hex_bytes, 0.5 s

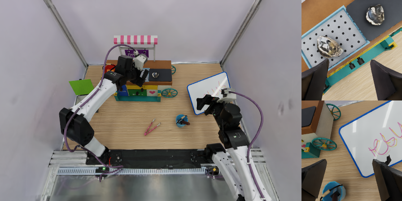R 283 639 372, -8 24 97, 96 27 1, 87. L -84 631 534, 42 59 69, 80 11 -58, 75. Camera 863, -2 86 51, 100 2 0

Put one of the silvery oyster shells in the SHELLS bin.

8008008008008008000009978E095E6BB7D583D222
